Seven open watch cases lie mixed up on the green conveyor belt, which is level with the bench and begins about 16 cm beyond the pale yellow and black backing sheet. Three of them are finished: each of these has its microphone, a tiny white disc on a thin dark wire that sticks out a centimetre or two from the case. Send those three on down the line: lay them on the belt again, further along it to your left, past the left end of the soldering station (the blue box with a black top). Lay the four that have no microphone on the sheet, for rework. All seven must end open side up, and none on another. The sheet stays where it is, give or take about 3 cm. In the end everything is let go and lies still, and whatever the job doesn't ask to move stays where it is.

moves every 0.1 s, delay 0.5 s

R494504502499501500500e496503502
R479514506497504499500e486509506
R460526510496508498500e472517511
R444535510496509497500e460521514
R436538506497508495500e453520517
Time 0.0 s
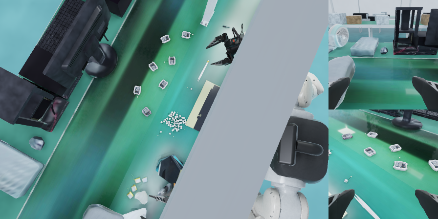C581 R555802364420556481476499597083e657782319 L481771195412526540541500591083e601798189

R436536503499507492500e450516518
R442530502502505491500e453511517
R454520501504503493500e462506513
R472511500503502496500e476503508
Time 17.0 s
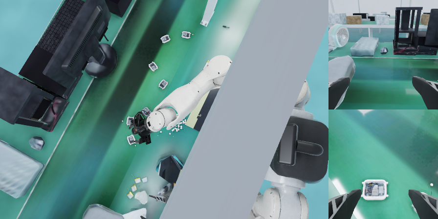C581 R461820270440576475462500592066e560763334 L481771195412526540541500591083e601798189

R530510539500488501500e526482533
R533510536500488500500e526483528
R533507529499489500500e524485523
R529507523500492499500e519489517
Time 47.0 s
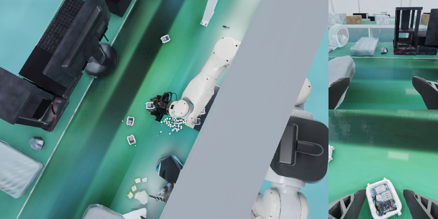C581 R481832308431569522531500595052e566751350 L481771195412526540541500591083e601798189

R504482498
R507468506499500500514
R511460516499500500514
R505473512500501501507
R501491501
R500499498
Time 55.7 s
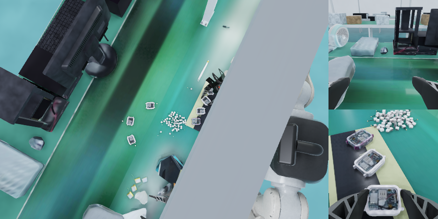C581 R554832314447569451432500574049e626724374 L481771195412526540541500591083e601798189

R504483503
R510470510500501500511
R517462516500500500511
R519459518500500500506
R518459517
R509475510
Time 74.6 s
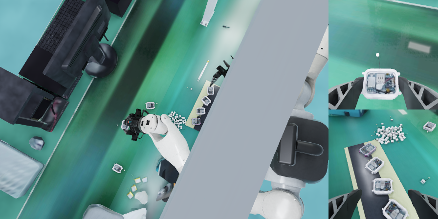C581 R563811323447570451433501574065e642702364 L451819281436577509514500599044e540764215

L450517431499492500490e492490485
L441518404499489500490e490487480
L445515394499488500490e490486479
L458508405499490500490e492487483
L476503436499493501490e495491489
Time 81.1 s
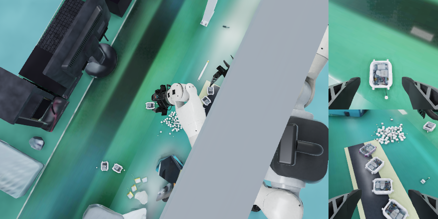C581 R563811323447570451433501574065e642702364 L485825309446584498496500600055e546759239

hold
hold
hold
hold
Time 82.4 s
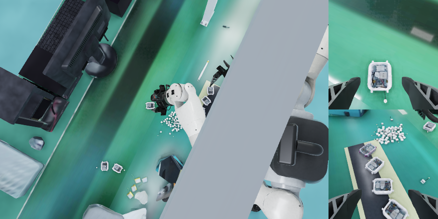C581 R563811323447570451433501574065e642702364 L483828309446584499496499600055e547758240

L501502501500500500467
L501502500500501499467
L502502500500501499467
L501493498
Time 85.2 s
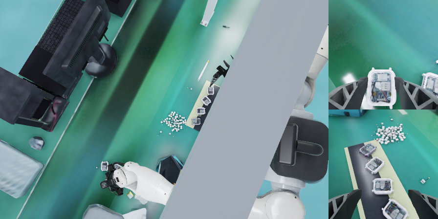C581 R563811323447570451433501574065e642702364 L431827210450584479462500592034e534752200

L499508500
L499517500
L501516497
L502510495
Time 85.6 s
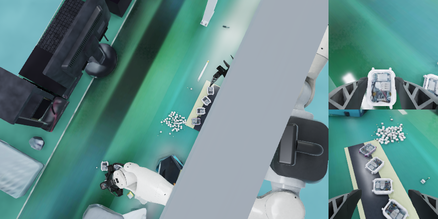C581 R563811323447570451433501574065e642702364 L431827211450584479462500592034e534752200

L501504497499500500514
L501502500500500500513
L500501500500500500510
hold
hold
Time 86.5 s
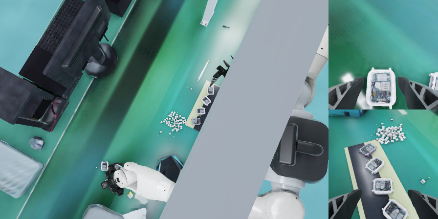C581 R563811323447570451433501574065e642702364 L431833211450584479462500592046e534753204

L516463512501501500511
L518460513501501501505
L519459514
L511475509
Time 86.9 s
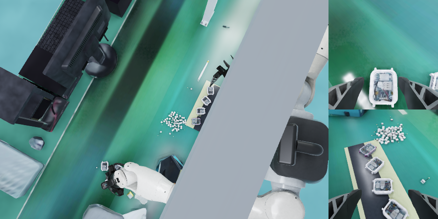C581 R563811323447570451433501574065e642702364 L431830210450584478461501592046e534753201

L501491506
hold
hold
hold
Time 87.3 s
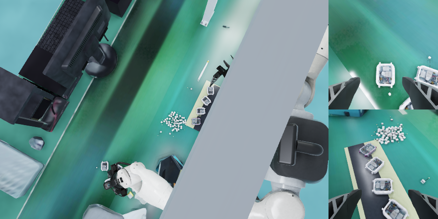C581 R563811323447570451433501574065e642702364 L438816212451584478461501592056e535752188

hold
hold
hold
hold
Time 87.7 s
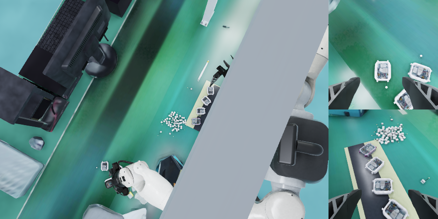C581 R563811323447570451433501574065e642702364 L439812214450584479462500593056e536751185

hold
hold
hold
hold
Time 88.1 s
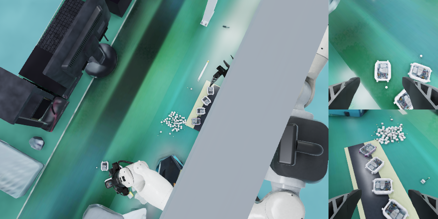C581 R563811323447570451433501574065e642702364 L439812214450584479462500592056e536751185

hold
hold
hold
hold
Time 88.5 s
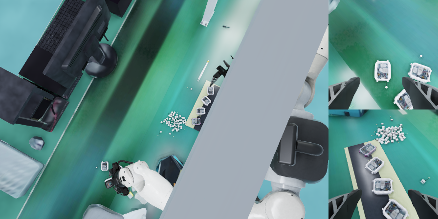C581 R563811323447570451433501574065e642702364 L439812214450584479462500592056e536751185

done
